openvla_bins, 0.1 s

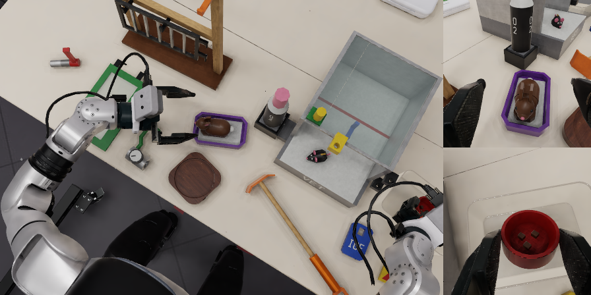R 375 118 757, 55 -31 77, 64 75 -16, 50. L -59 -62 781, 96 -3 27, 10 97 -23, 77. Camera 849, 0 -24 -97

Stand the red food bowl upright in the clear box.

128 129 132 128 127 127 28 128 128 128 128 128 128 238
